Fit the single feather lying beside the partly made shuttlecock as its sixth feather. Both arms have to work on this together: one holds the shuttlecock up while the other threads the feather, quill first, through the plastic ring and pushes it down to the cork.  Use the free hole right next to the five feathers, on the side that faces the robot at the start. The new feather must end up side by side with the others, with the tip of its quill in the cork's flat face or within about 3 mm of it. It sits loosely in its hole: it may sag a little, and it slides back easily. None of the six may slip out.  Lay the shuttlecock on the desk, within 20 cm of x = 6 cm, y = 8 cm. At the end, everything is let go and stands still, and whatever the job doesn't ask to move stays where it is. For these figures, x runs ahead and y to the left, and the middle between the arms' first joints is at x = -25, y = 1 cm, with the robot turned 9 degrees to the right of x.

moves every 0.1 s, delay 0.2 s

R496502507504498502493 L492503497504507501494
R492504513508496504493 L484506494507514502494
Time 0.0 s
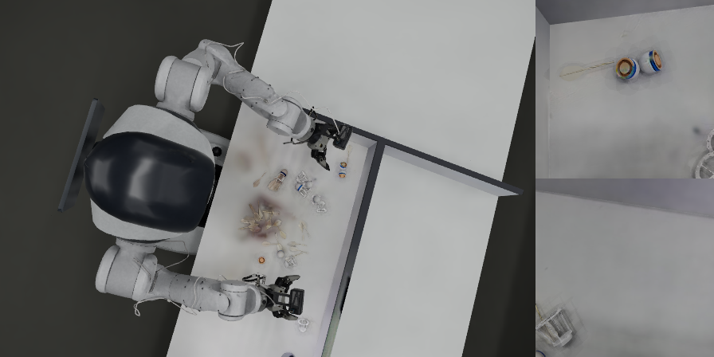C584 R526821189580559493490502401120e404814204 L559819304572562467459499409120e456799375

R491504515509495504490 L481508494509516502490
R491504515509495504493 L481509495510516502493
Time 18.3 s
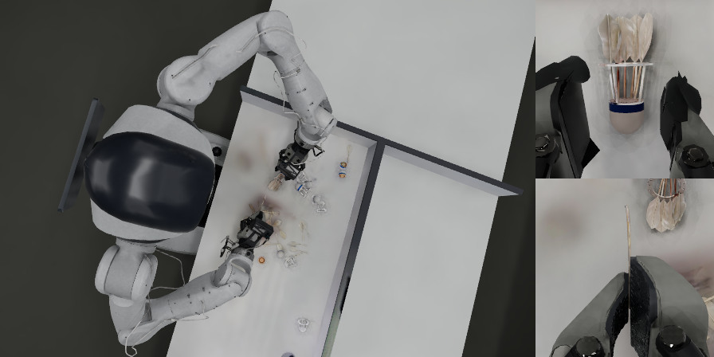C584 R494834257533543584583530453000e400799175 L513848289456567440419500559035e502759379

R498501493496497490500
R498501492496497489500
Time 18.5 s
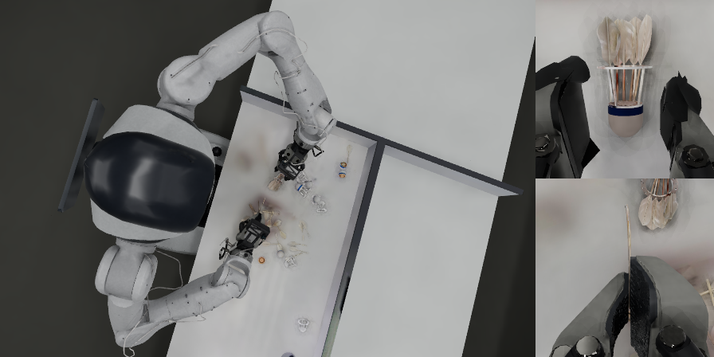C584 R493834256534543584586523454000e399799174 L513848289456567440419500559035e503758378

R497502495497498494500
R498502496498498496500e501493491
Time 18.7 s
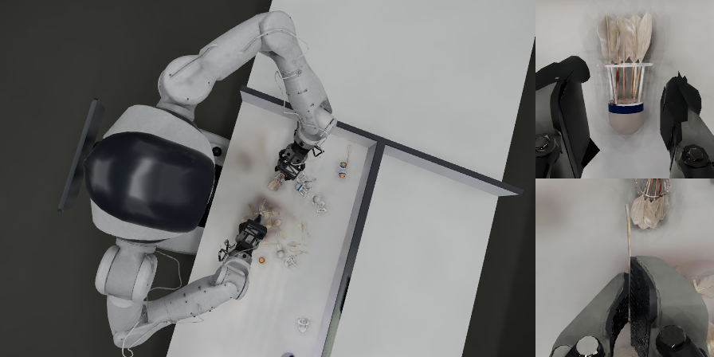C584 R493834255535542584588517455000e398798174 L513848289456567440419500559035e503757378

R499501496498498495500e502491489 Le507488495
R499502496498499497500 Le507489495
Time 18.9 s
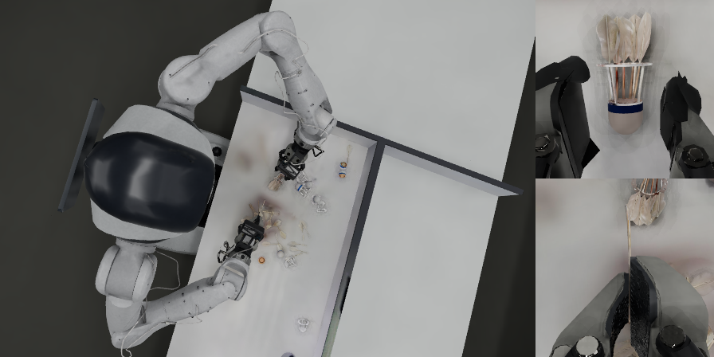C584 R493834254535542584589513456000e397796172 L513848289456567440419500559035e504756378

R500502498 L501501502
R500501499
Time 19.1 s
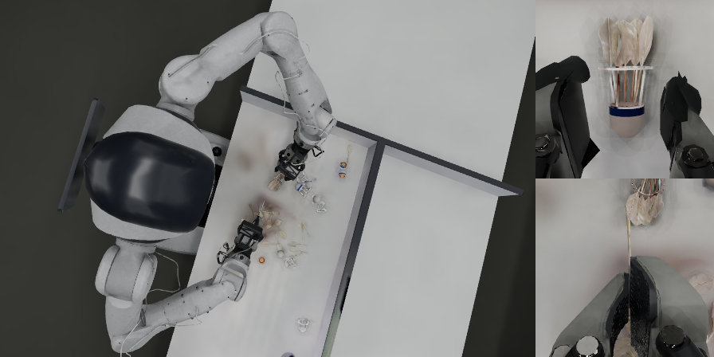C584 R493834253536542583589511456000e398796172 L513848289456567440419500559035e505755377

hold
hold
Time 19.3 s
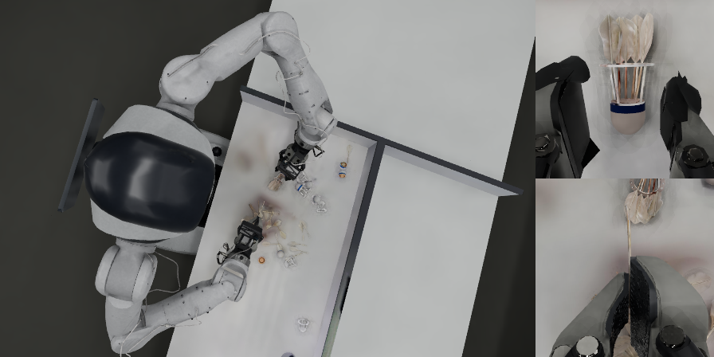C584 R493834253535542583589511457000e398796171 L513848289456567440419500559035e505755377

hold
hold
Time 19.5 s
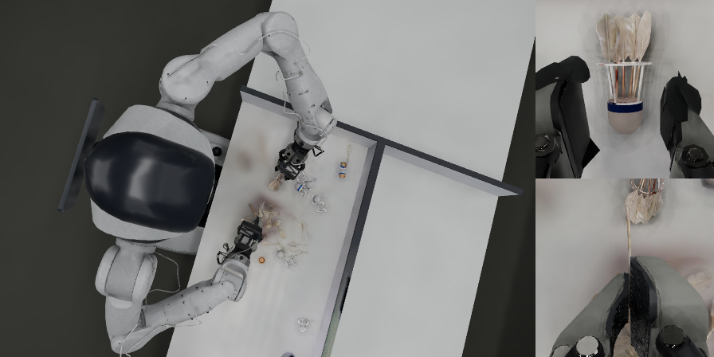C584 R493834253535542583589511457000e398796171 L513848289456567440419500559035e505755377

hold
hold
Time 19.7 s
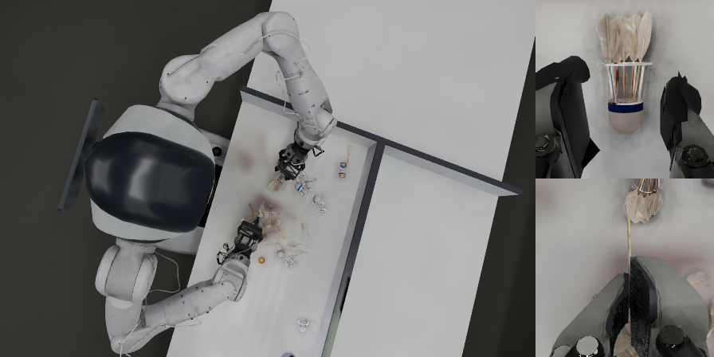C584 R493834253535542583589511457000e398796171 L513848289456567440419500559035e505755377

L501511501505499497500
L502521502508498494500
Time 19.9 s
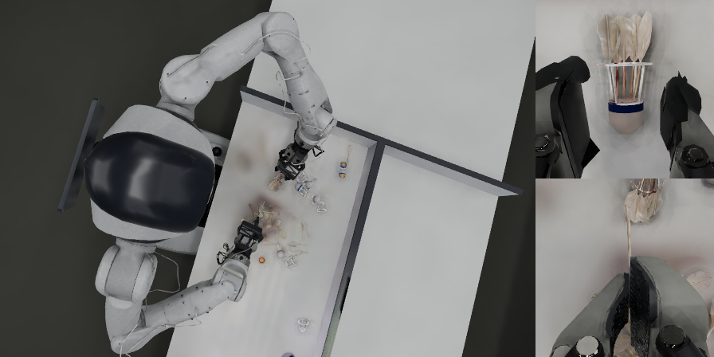C584 R493834253535542583589511456000e398796171 L514849289457568441419500558035e505755377

L499520501507499495500
L497517501506499497500
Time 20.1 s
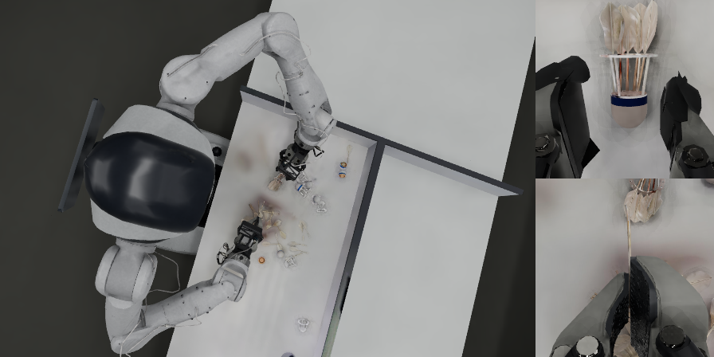C584 R493834253536542583589511456000e398796171 L515853290462573444418500557035e506755376

L498514501504499498500
L497512501503500498500e505498493
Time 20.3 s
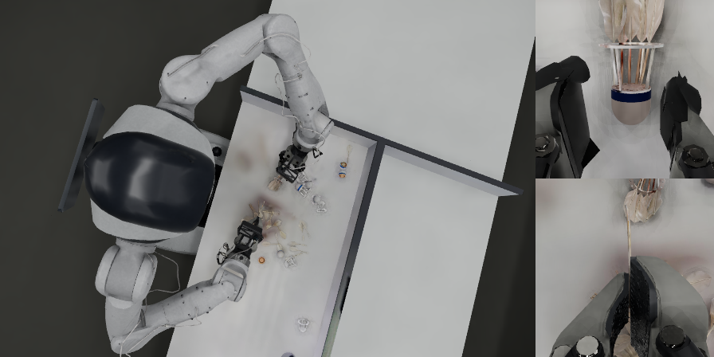C584 R493834253536542583589511456000e398796171 L515856290464576446417500556035e506756375

L498511502503500499500e506496493
L500508502503500499500
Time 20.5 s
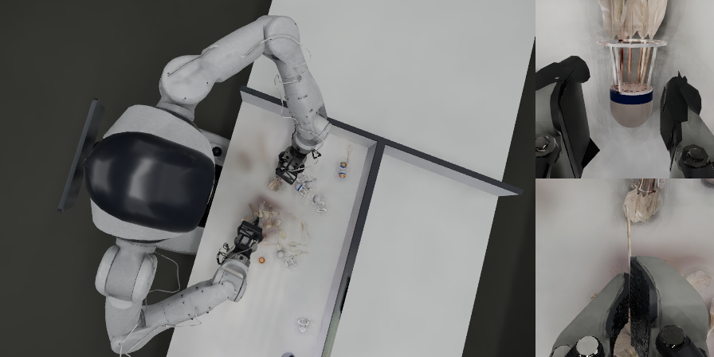C584 R493834253536542583589511456000e398796171 L514858290465577448417500556035e507755374

L501507501
L500507501
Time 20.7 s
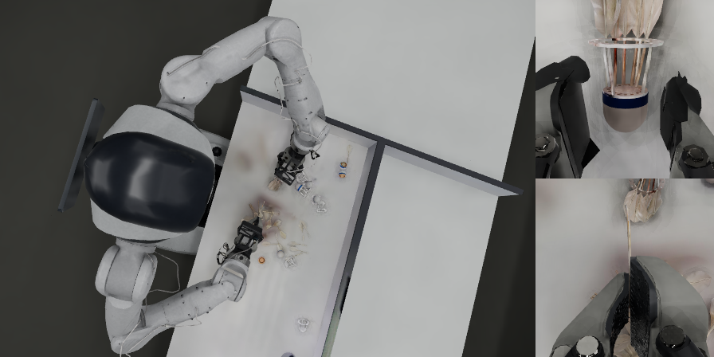C584 R493834253536542583589511456000e398796171 L514860290465579449417500556035e508755373

L499509501
L498508501
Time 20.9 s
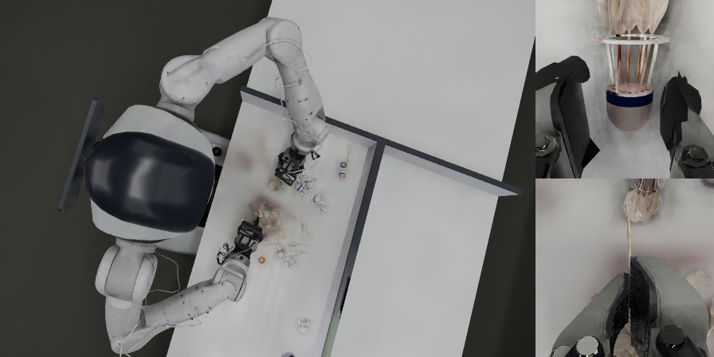C584 R493834253536542583589511456000e398796171 L515860290466579449417500556035e508756372

L498504501500500500494
L498502501500500500494
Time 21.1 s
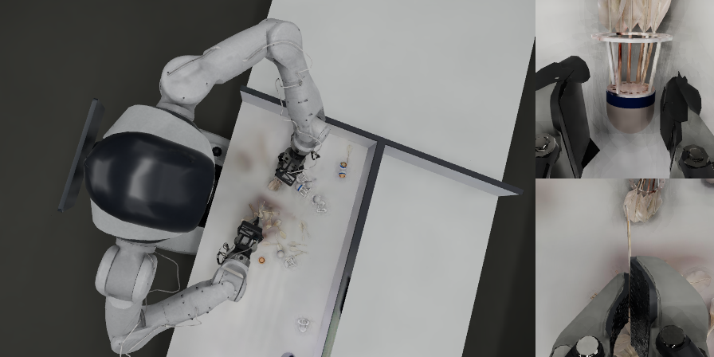C584 R493834253536542583589511456000e398796171 L514862290466579449417500556035e508756372

L499501501500500500489
L498501502501500500489
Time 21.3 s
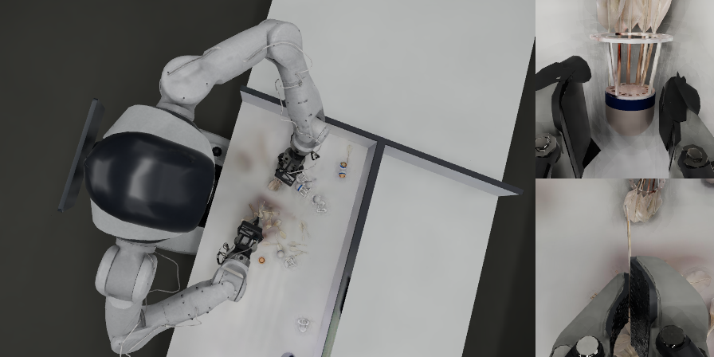C584 R493834253536542583589511456000e398796171 L515862290466579449417500556031e508757372

L499501502501500500489
L499501501500500500489
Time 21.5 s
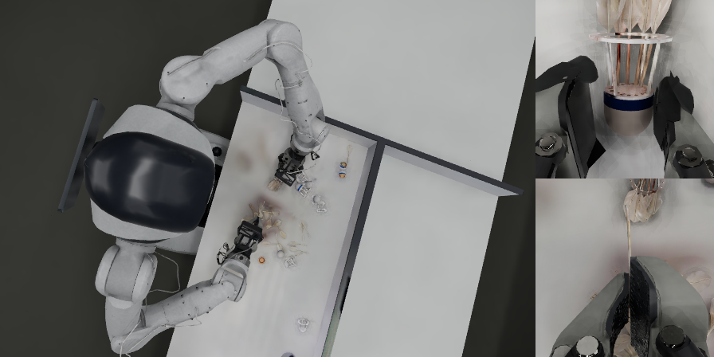C584 R493834253536542583589511456000e398796171 L514862290466579449417500556025e508757372

L500501501500500500494
L500501501500500500494
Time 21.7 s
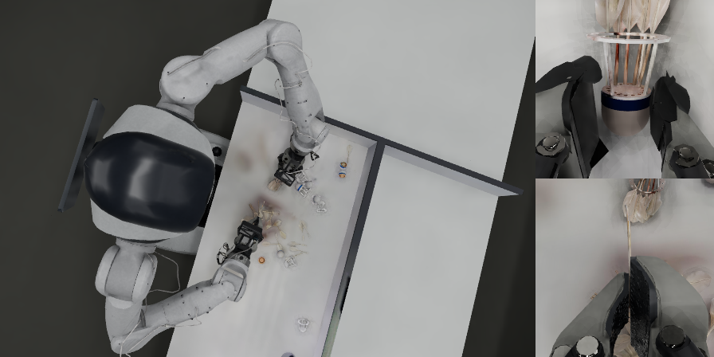C584 R493834253536542583589511456000e398796171 L514862290466579449417500556024e508757372

L500501501500500500494
L500501501500500500504
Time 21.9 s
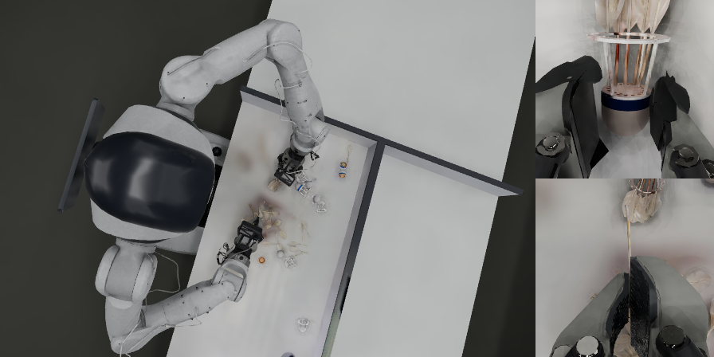C584 R493834253536542583589511456000e398796171 L514862290466579449417500556024e508757372

hold
Le502497498
R501501501497497492500 L500489501
R502503503494495485500 L500477501501499500500
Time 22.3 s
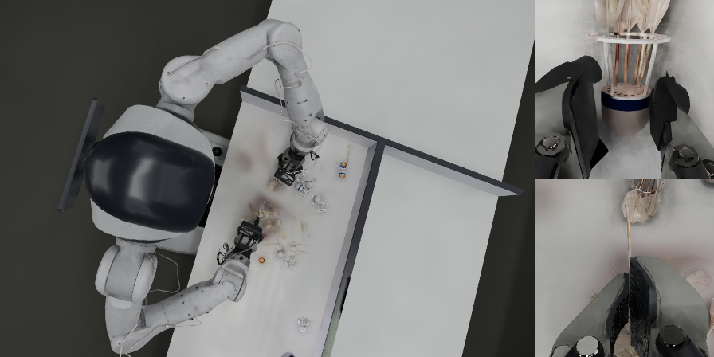C584 R493834253536542583590508457000e398796171 L514862290466579449417500556024e508756372

R500504505494494483500 L499474496497491501500
R499504506495494483500e501496495 L497479494495484501500
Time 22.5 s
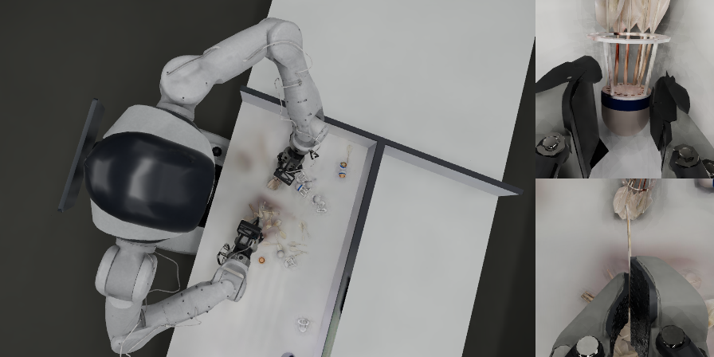C584 R494835253537543582591498460000e397796172 L514859291466579450417499555024e507754374

R499504506495494484500e503494492 L494488496495482503500
R500505504494494484500 L492492496494482503500
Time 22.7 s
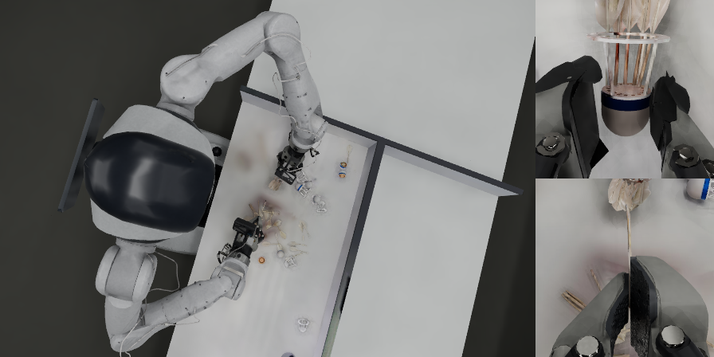C584 R494835254540540582592484463000e397796172 L514855291472578444411500545024e505752378

R501504504494494483500 L493493496494482503500
R501504504494494483500 L492493496494481503500
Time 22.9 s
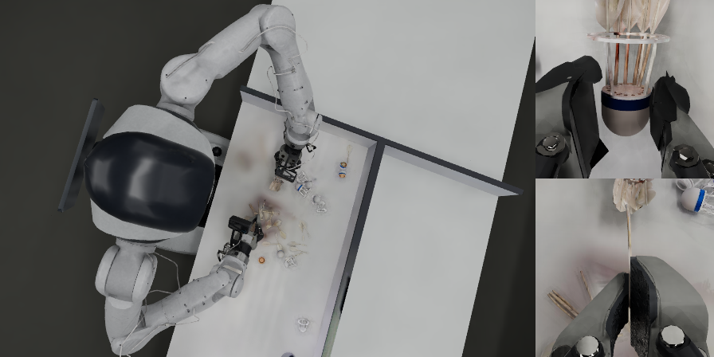C584 R494836255541539582590468470000e398795170 L513854290480574436405500530024e501752383

R501504504494494484500 L492493496494481503500e481504517
R501504504494495483500 L491493497495482503500
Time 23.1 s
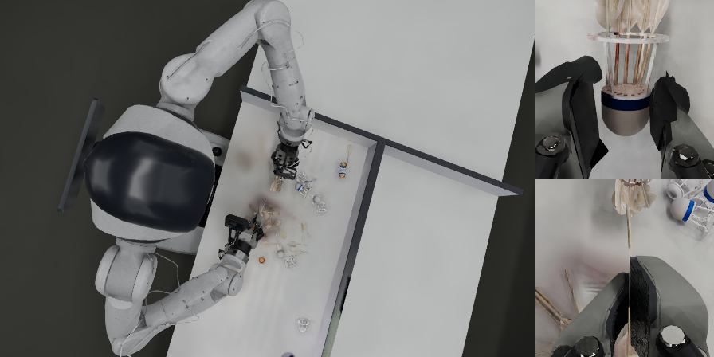C584 R494837256542538582587459474000e398795170 L512853289486572432402499519024e498752386

R501504504494495483500 L494495497496488502500
R499505504494494484500 L496496496498496501500
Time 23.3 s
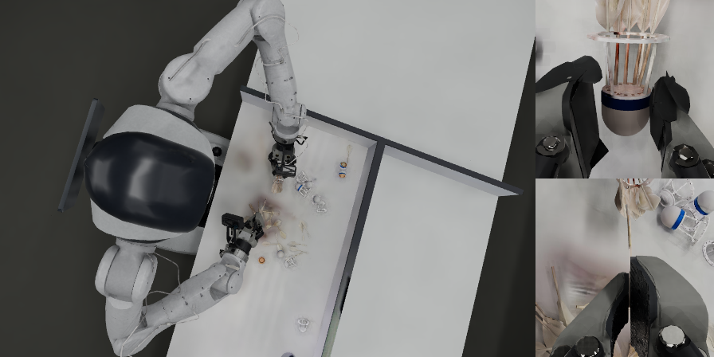C584 R495838257545536582580444481000e398794170 L510852289495570429400498505024e494753389

R501504504493494483500 L500497497
R501505504493494483500 L501497497
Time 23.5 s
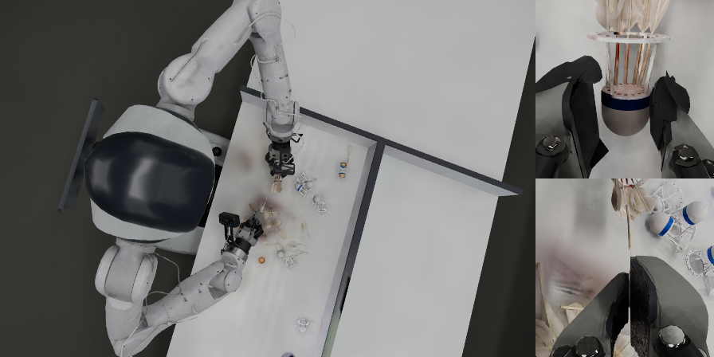C584 R495838257545534582575436485000e399794170 L509852289496569428400497503024e494753390

R501504504494494483500 L501497497
R501505504494494484500 L501497497
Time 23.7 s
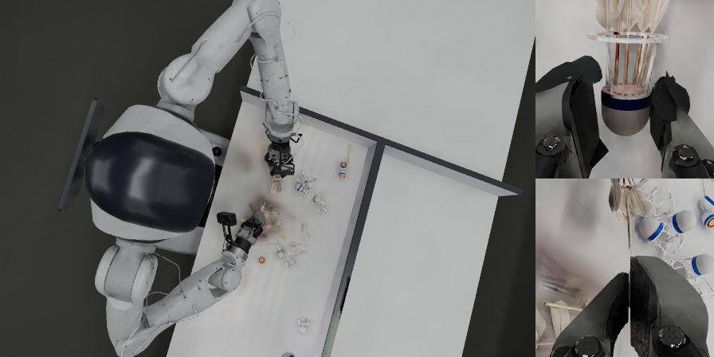C584 R495839258546532583564424494000e400794169 L509852289496569428400497503024e493753390

R504506510496496488500 L501497498
R506507513498498493500 L501498498
